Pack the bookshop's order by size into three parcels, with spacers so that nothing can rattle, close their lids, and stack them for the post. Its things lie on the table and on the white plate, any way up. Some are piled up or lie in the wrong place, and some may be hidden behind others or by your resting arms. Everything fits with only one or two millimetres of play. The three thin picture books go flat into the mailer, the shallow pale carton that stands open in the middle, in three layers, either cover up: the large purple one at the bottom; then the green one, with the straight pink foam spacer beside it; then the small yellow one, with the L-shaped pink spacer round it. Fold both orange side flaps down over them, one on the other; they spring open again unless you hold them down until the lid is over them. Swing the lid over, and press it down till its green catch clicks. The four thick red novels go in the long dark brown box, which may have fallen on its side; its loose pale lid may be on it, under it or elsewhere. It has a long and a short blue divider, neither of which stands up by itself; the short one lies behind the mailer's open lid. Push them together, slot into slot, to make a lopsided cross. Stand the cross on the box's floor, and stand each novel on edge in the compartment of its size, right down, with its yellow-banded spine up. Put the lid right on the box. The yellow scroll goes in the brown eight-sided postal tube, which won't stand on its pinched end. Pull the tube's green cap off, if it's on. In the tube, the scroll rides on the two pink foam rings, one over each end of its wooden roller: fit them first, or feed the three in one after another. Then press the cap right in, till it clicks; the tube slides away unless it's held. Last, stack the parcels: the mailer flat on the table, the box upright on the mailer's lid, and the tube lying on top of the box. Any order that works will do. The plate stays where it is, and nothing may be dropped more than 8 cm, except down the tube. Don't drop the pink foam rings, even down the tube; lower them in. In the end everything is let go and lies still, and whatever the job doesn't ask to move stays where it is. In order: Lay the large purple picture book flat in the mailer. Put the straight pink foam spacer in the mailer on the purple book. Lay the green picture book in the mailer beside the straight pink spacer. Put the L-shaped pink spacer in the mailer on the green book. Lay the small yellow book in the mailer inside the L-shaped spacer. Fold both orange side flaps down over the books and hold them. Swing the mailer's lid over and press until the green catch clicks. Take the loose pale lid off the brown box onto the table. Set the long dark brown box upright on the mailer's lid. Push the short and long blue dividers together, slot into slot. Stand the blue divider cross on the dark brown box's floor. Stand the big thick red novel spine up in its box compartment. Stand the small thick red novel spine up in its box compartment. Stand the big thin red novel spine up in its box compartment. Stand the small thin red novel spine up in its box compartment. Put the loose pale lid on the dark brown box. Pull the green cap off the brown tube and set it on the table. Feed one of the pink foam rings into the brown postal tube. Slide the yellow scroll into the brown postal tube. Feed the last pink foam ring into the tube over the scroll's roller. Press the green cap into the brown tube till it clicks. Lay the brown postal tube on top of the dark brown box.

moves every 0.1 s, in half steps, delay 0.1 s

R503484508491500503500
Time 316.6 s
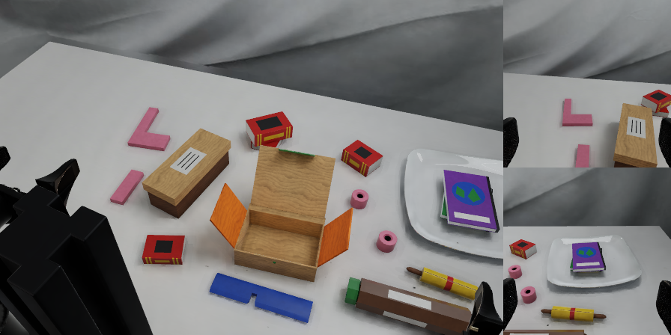C545 R574602301531521593595502468100 L430598350528514595596497472100

R505470515482500504500
R515446544467498507500
R524430570455498509500
R532440595451496510500
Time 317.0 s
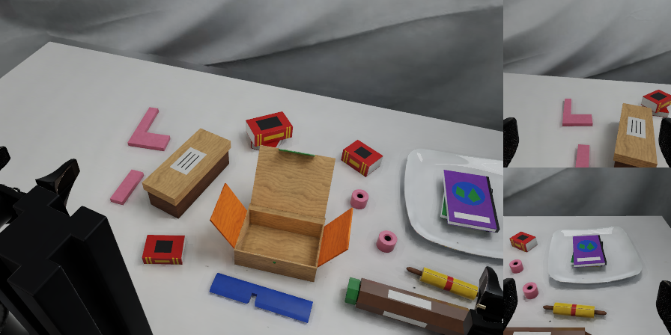C545 R575597305529534589595502468100 L430598350528514595596497472100

R537458608451496510500
R539488614453496510500
R540506617456496509500
R539526615460496507500
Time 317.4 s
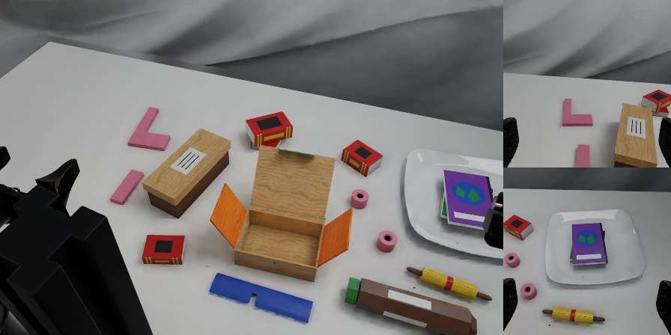C545 R581590323524558577595500470100 L430598350528514595596497472100

R538538612462494507500
R538554605464494506500
R535564602467494507500
R533574597468494507500
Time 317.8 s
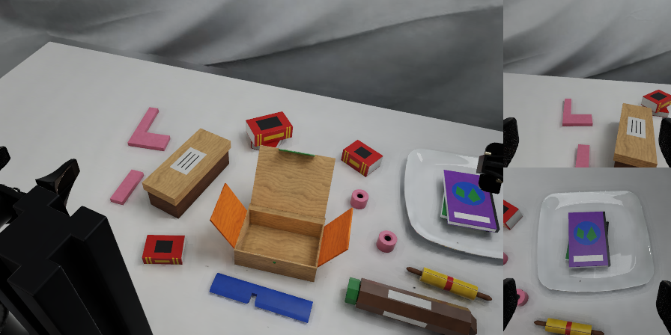C545 R587597342519575563596499472100 L430598350528514595596497472100

R531580591469496508500
R528590581471496508500
R526596576471496508500
R523602568473494509500
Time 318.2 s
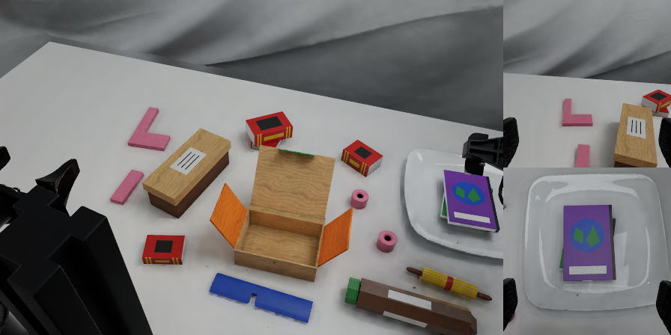C545 R592611357514586550597499475100 L430598350528514595596497472100

R521604561473494509500
R518592547477496508500
R516580535481498506500
R512554521489498504500
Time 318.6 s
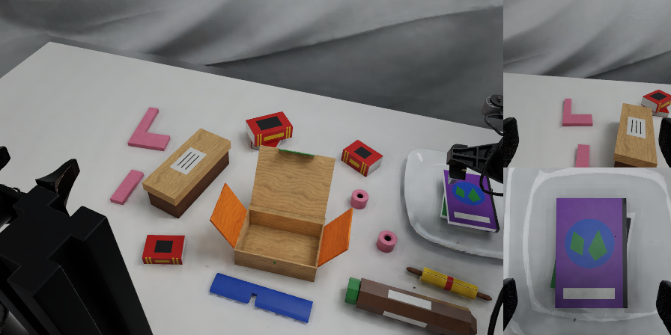C545 R595628367509592537597500477100 L430598350528514595596497472100

R511536513492498503500
R508518506
R508508504
R504504501
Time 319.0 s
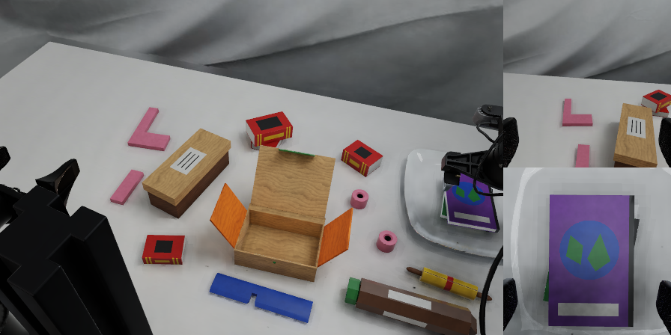C545 R596634369507594534598500478100 L430598350528514595596497472100

R504502501
R504502501
R504502501
R504502499
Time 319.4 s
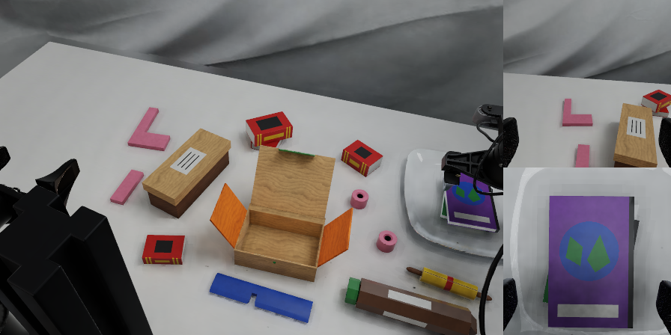C545 R596634369507594534598500478100 L430598350528514595596497472100

R504502499
hold
hold
hold
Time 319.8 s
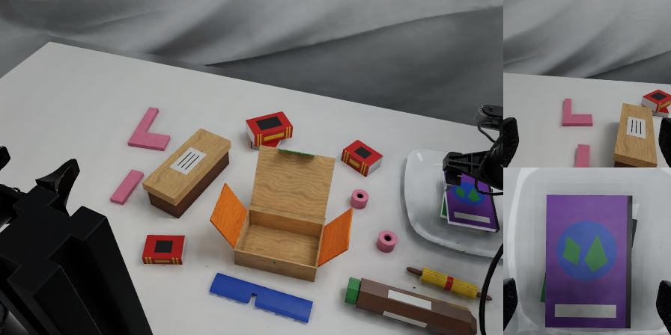C545 R596634369507594533598500478100 L430598350528514595596497472100

hold
R502526512
R505552526502500499500
R506558530
R504548530
R502526525505498496500
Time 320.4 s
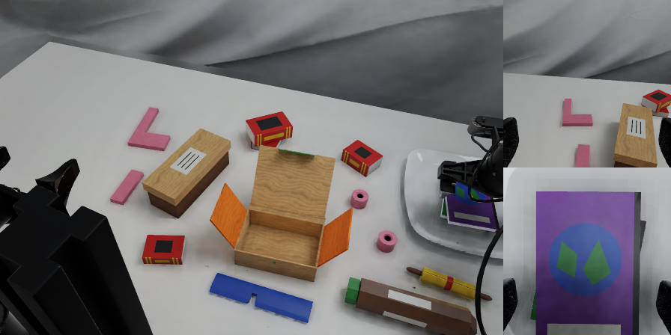C545 R597642371506595532597501478100 L430598350528514595596497472100

R501510521507498496500
R501500515506498498500
R499496511
R499496509
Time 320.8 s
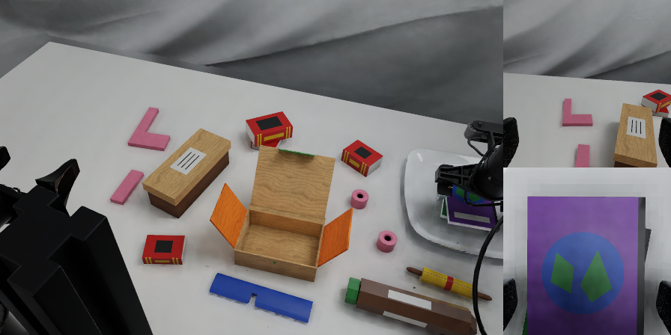C545 R597645373507594533598500478100 L430598350528514595596497473100

R496498508
R496498508
R498498507
R499498504
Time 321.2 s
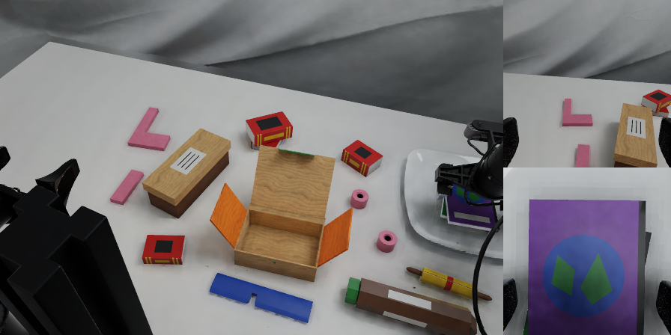C545 R598644373507594533598500478100 L430598350528514595596497472100

hold
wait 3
R498500501
R499500503
R499500503499500498469
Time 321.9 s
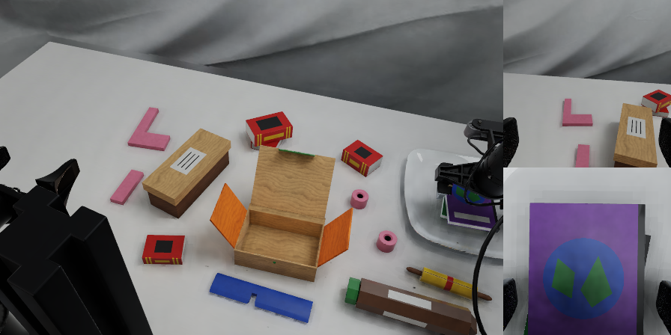C545 R598644374507594534598500478100 L430598350528514595596497473100

R499500503499500498469
R500502500499502498482
R502502499500502500490
R502500499500502500490
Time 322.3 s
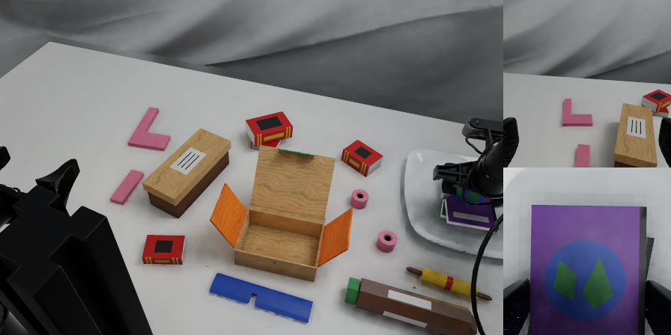C545 R597644374507594534598500479080 L430598350528514595596497473100

R501502497500500500490
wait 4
R501488497 L499500503496500508500
R499474496 L499498504491502518500
R485430501508494497490 L500498513483506537500
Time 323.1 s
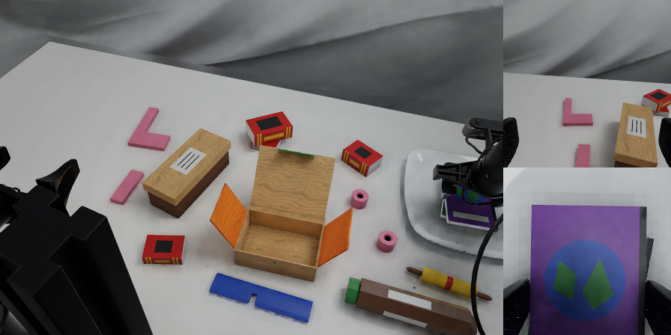C545 R597644374507594534598500479080 L430598350527515595596498473100

R474388505517488494490 L503496520478508552500
R460358507524482490490 L505500528474514560500
R448352507524476490490 L508502531471516563500
R420376500518464490490 L512508534470520561500
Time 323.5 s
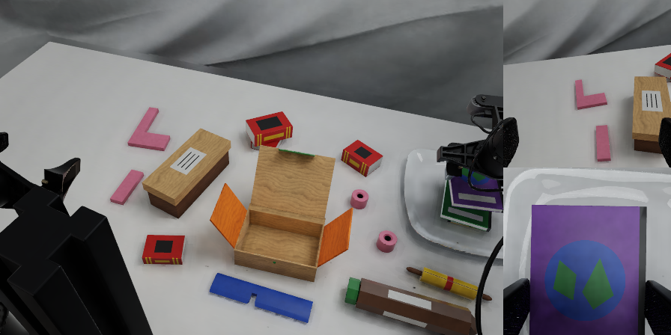C545 R594629376509590543599498484080 L430598353525534591593519468100

R396398493512454492490 L510512537470524561500
R375426486506444492490 L512518540469526559500
R363446481501438491490 L512520542469530557500
R356462475497434491490 L515526544467532551500
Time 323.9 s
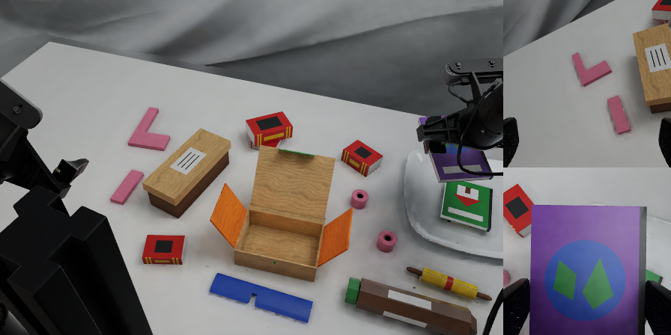C545 R578614376502586551599493508080 L432599360520556580576542451100

R357472471497432491490 L515532545464534550500
R357480464495430491490 L516540547463538546500
R359484459496430493490 L514544548464538544500
R361490450496428493490 L515552545463542540500
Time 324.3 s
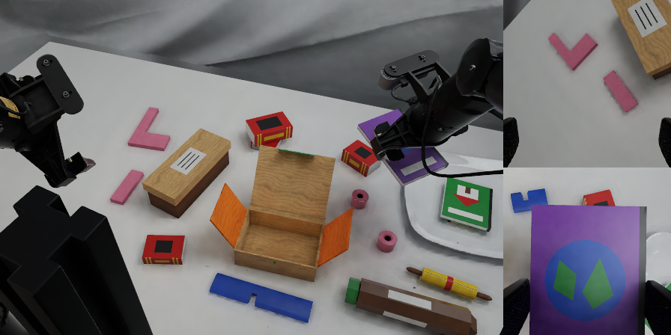C545 R555611373488587547589488545080 L435604368515576564551549429100

R363494445496428493490 L515558545462544538500
R366504440494428496490 L514566542460544537500
R368512435492428496490 L515570539461546534500
R378534434488430496490 L514578535459548529500
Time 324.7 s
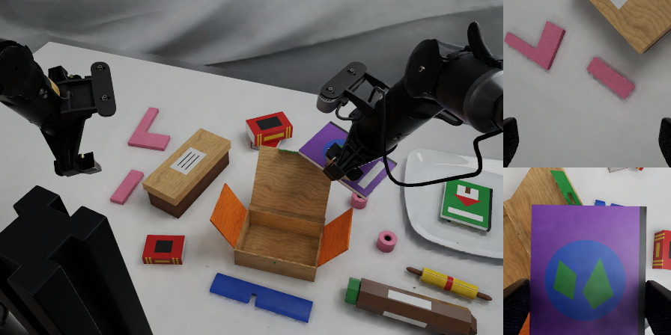C545 R533611365474589537564487576080 L437614377509590543520540411100

R386556433482434496490 L514584533458550527500
R415590442473448496490 L512590528457552523500
R438610449467460496490 L512594521456550519500
R461602459469472496490 L508584512460544514500
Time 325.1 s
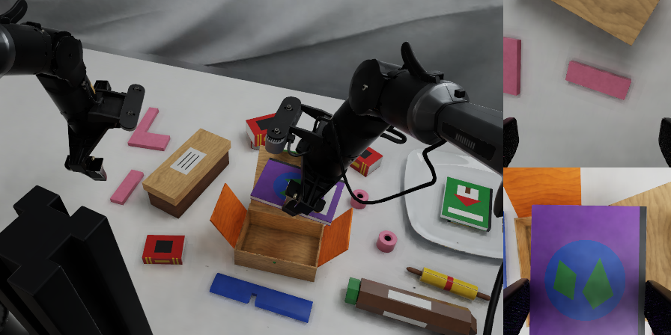C545 R516622357467593519535493593080 L440628384504598520489520403100

R473588465472480497490 L506574504463536510500
R480556473480486498490 L504552499473526507500
R483532481487490500490 L503534497480518505500
R485510488492494501490 L502518493488508502500
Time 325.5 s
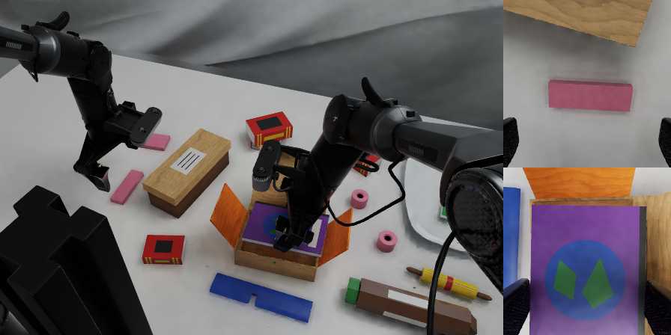C545 R513637352469595503526505596080 L441639386500600503469503405100

R489498491494496502490 L502508493492504501500
R491494492 L501504491
R491492492 L501502491
R493494492 L501502491
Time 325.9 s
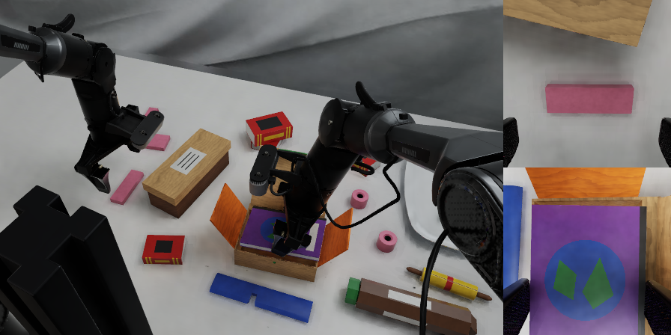C545 R512638352469595502525506597080 L441641387499600501467501406100

R493492492 L501502491
R494494494 L500502494
R495496498
hold
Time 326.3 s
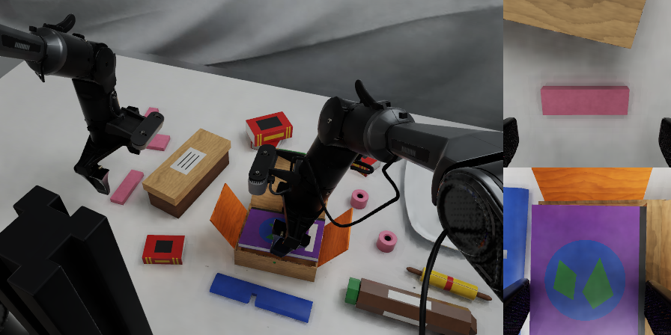C545 R512638351469595500525508597080 L441641386499600499467499406100

hold
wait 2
R503510501503500501490
R503516503
R504520505503502503490
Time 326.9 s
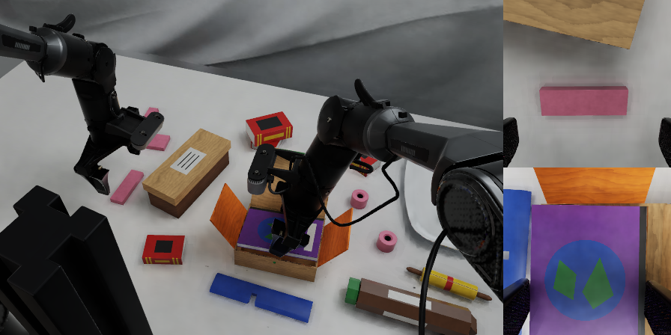C545 R511638351468595500523508597080 L441641386499600498467498406100

R501516508
R498510511
R499506511
R499504511
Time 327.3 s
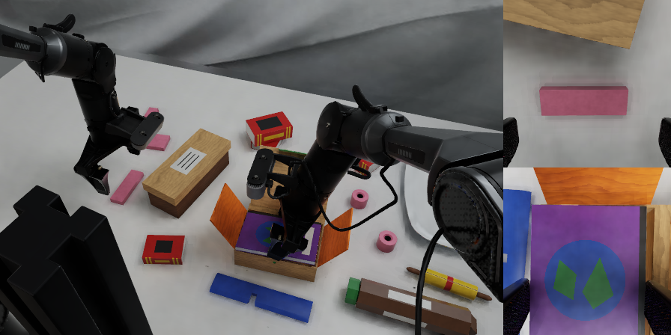C545 R511640351467594499523509597080 L441641386499600498467498406100

R499504511509502501490
R500504513513502502490
R502506512518502504490
R503506509519502506490
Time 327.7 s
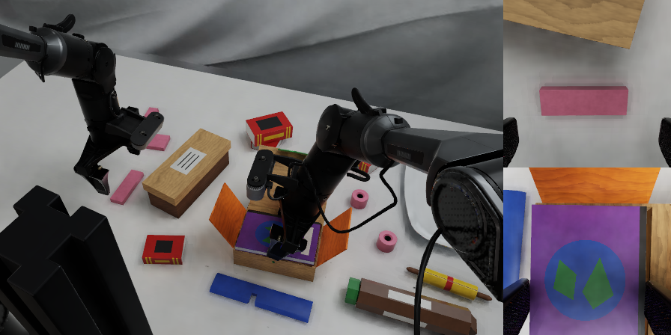C545 R510640352466594502523507597080 L441641386499600498467498406100

R503506509516502503490
R505504509511502501490
R505506509506504500490
R505506509506504500490
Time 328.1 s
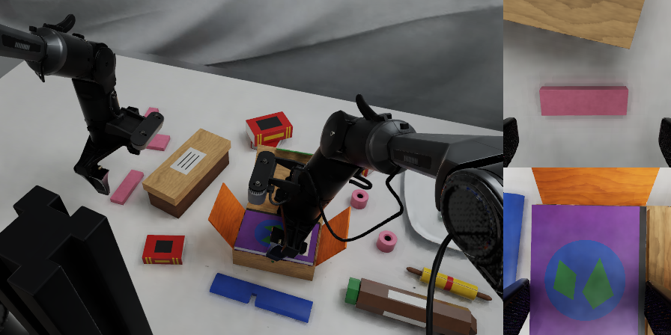C545 R510640352464593506522502597080 L441641386499600498467498406100

R505506509506504498490
R505506509506504498490
R505506509
R504506507
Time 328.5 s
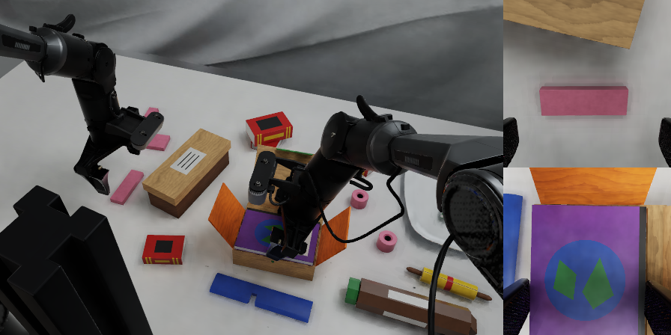C545 R510640352464593507523501597080 L441641386499600498467498406100

R504506507
R504506507
R504506505
R502506506
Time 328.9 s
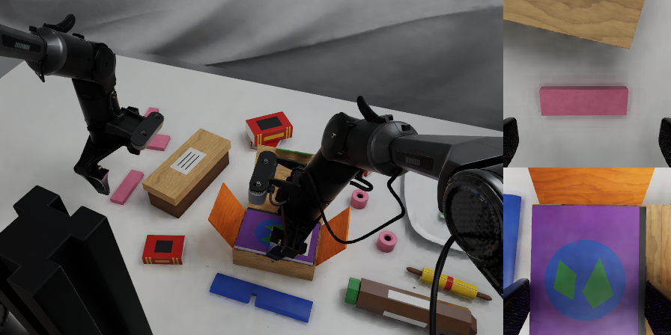C545 R510640352464593508524501597080 L441641386499600498467498406100

R502506506
hold
R502498493
R500498494
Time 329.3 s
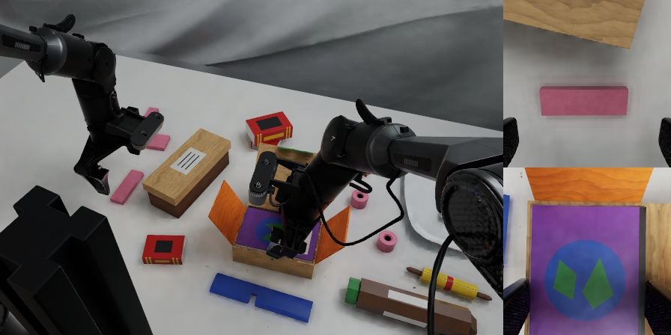C545 R511641353465593511525498597080 L441641386499600498467498406100

R500498494
R500498494
R501498496
hold
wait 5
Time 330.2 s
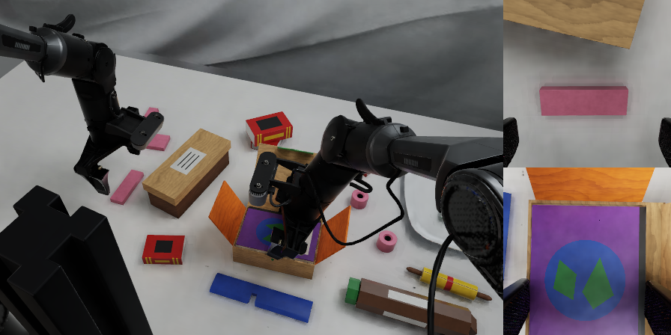C545 R511641353465593510524498597080 L441641386499600498467498406100

R500498500501500502514
R498498501501500502512
R498498501501500502508
hold
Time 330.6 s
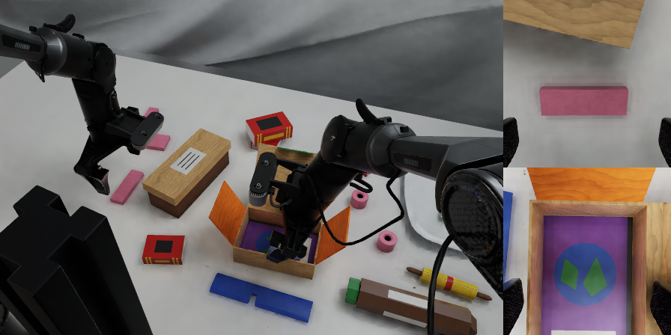C545 R511641353465593510524499597091 L441641386499600498467498406100

hold
hold
hold
hold
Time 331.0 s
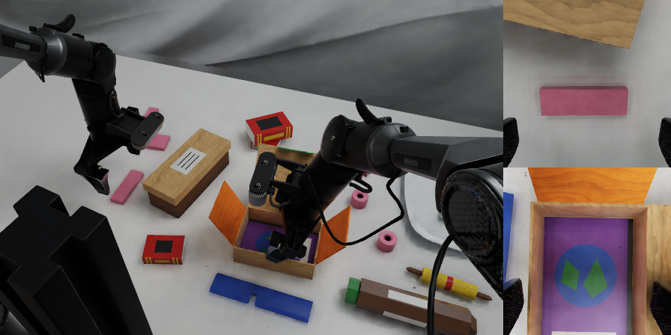C545 R511641353465593510524499597091 L441641386499600498467498406100

hold
hold
R501470497497500499500
R501440496
R501444497
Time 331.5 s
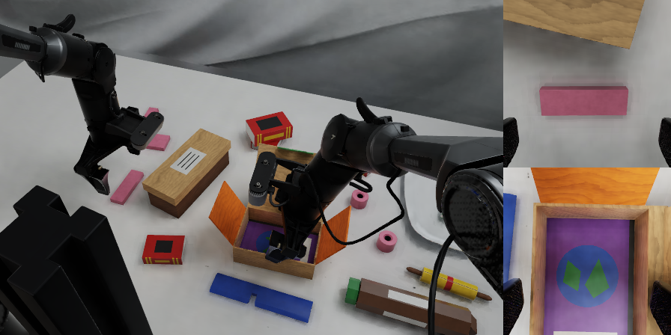C545 R510640352464593509523500597091 L441641386499600498467498406100

R503462501
R503486501
R503496503
R503496503
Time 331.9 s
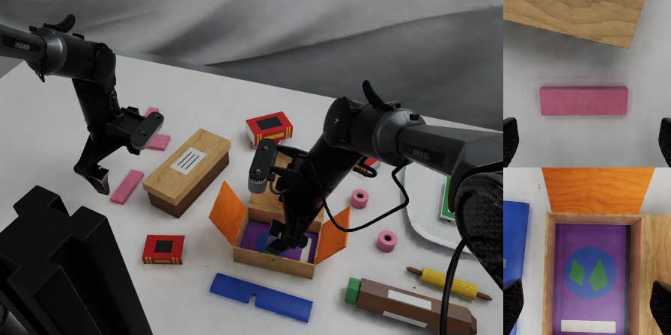C545 R510634352464593508523500597091 L441641386499600498467498406100

R501496504
R501496502
hold
hold
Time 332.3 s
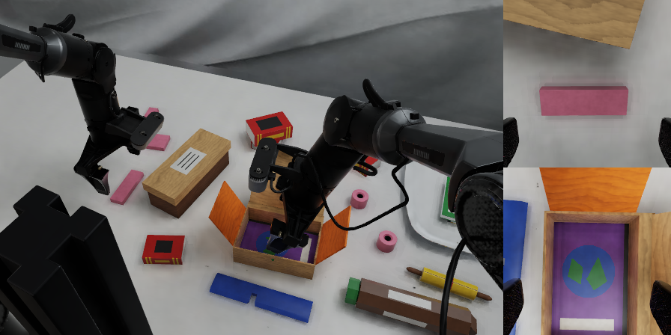C545 R511634352465593508524500597091 L441641386499600498467498406100

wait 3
L503528503502500499500
L504556505
L504564505
L506558504504500499500
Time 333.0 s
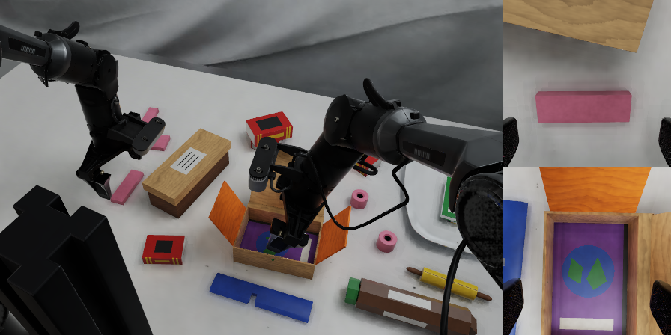C545 R511634352465593509524500597091 L441646386499600498467498406100

L506536504
L503522503
L503512503
L503506501
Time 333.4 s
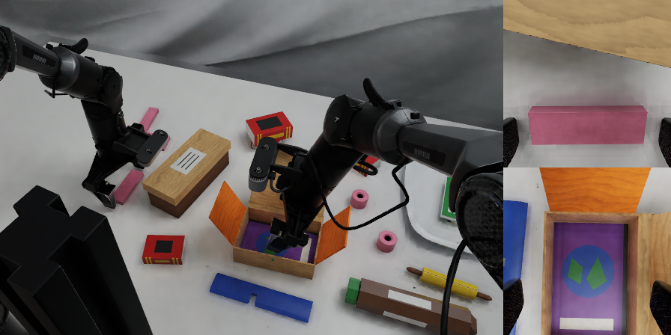C545 R511634352465593509524500597091 L441651386499600499467498406100

L502504499
L502504499
L502504499
hold
hold
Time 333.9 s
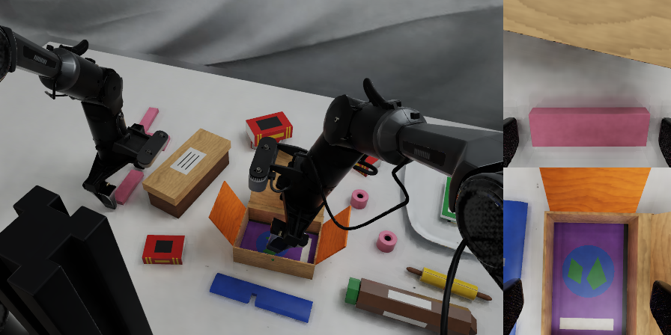C545 R511634352465593509524500597091 L441652386499600499467499406100

hold
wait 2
L501500497
L503502497
L501502497500500500469
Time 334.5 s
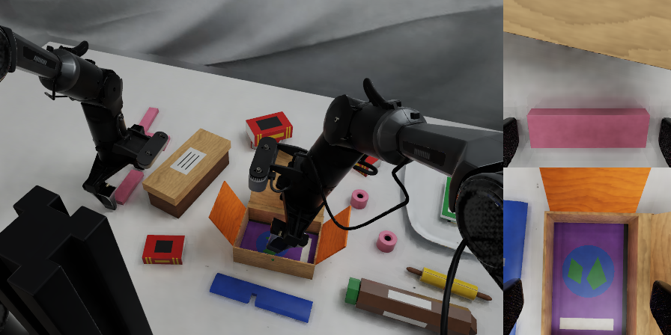C545 R511634352465593509524500597091 L441652386499600499467499406100

L502500499502500499469
L502500499502500499482
L502500499500500500490
L502500499500500500490
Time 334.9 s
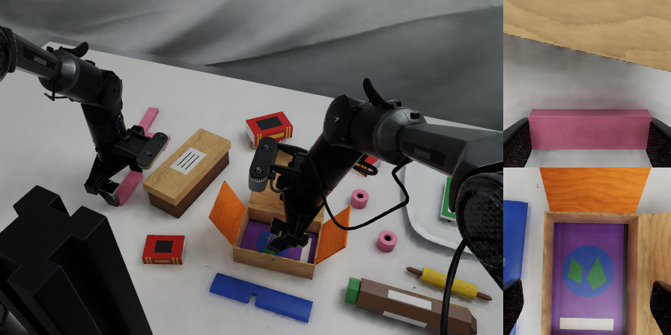C545 R511634352465593509524500597091 L441653386500600499467499406079

L503498501500500500490
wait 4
R509484508504506501500 L501486497
R518468515509512501500 L501474497
R543446528513528502500 L501434504514502497490
R569432534515542501500 L501396508525500494490
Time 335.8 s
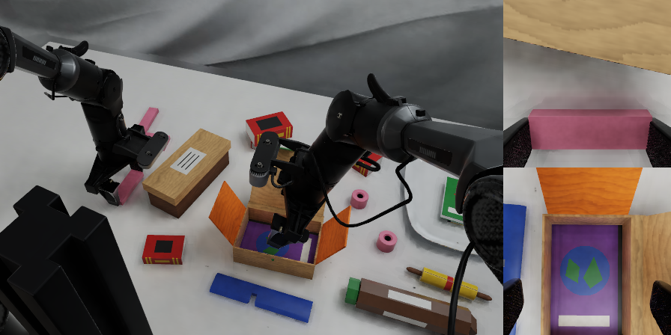C545 R512630353465593512526497596091 L441651386500600501466501406079

R591446539511556501500 L511374507532500489490
R603466541506564500500 L517370501532498489490
R609486541502568499505 L551390487523498488490
R612496538500568500505 L579410477514496487490
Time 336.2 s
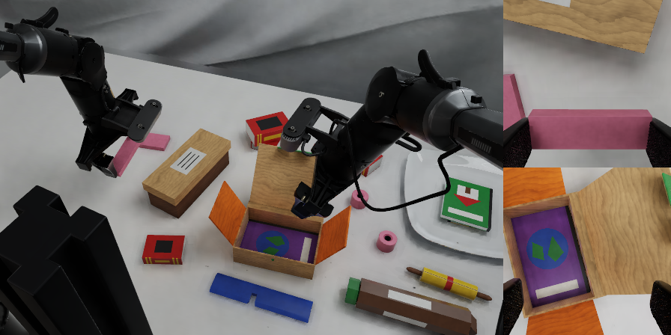C545 R525620359470592527553493585092 L444631388506598519467520408079

R613500533501568502500 L601436468502496489490
R613502529501568502500 L612450464496496489490
R615504526501568502500 L614462457492494490490
R615504522501568504500 L614472451489494491490
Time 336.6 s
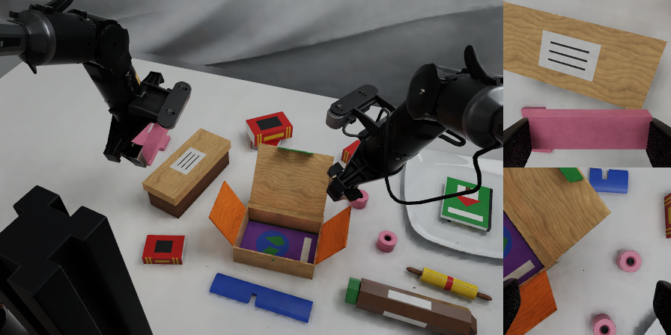C545 R542620364481592535580494559095 L461621383512597522468525408079

R618506517503568503500 L611484441485494494490
R617506515504568505500 L609490435482494496490
R618508511506568504500 L604498427481494500490
R619510508506566504500 L603502423482494502490
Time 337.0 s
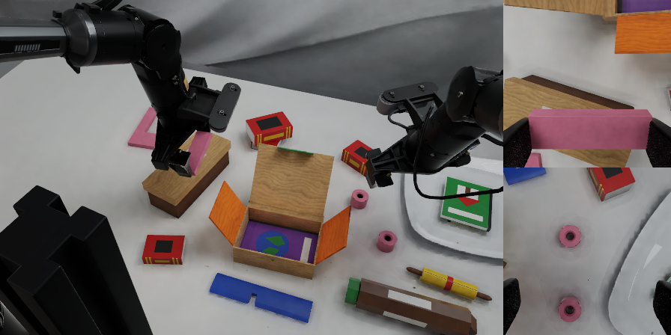C545 R561620366494592540597496525095 L480619374515598515471519406079

R619518502504566505500 L594514417481494506490
R618524498504566505500 L587524415480494509490
R611548496498562507500 L563554432479496518490
R605570492494560506500 L544578449479496524490
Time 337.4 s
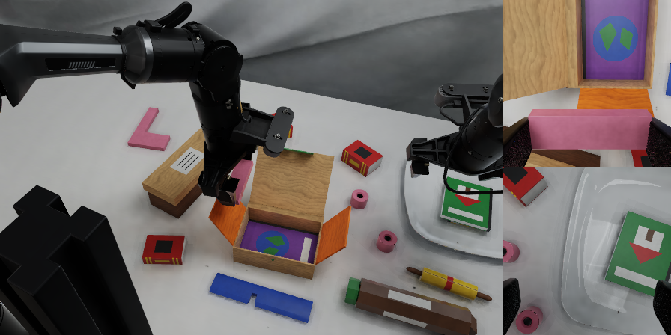C545 R579621367507591542599498489095 L497623360511599505472508404079

R580582492489546506500 L518584473482496523490
R559580495489532506500 L502580487486496522490
R537562498493518504500 L496554495490498514490
R526544502496512501500 L496532499493500511490
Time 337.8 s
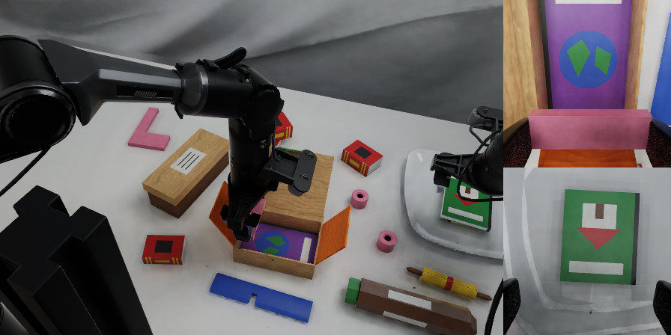C545 R591632364512594533593500464095 L500637355499600495473495404079

R516524505500506500500 L499512503
R511514507
R509510508 L499496503
R508510506 L498494501
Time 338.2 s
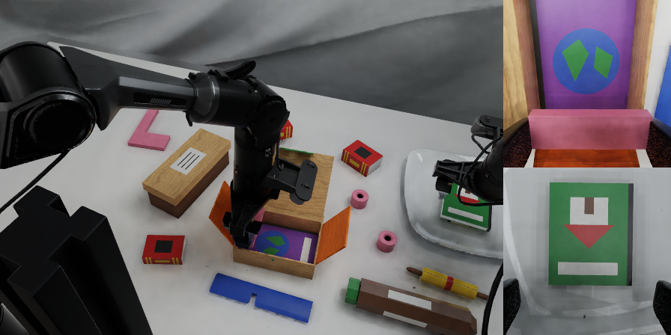C545 R592635364513594531592500462095 L500640355496600493473493404079

R508510506 L498496501
R508510506 L498496501
R508508504
R505504502
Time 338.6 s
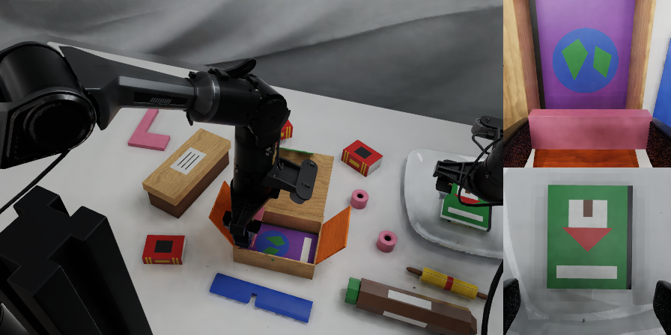C545 R593636364513594531592500461095 L500640355495600493473492404079

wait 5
L499506504499498498490
L499512504499498496490
L501518504498498494490
L500516506
